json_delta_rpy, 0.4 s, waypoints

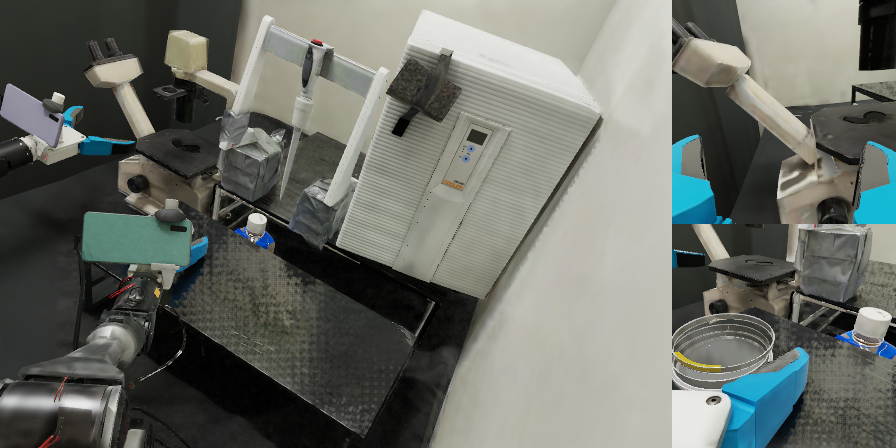R 339 -78 176, 84 49 -23, 50 -86 0, 125. L 542 265 206, 100 0 1, 0 -99 -10, 147. Camera -252 -537 780, 81 19 -55, 39 -88 27

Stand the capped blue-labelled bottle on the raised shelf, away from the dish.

{"right": {"position": {"x": -4.5, "y": -5.2, "z": 17.5}, "rotation": {"roll": -0.6, "pitch": 1.1, "yaw": -0.4}}}
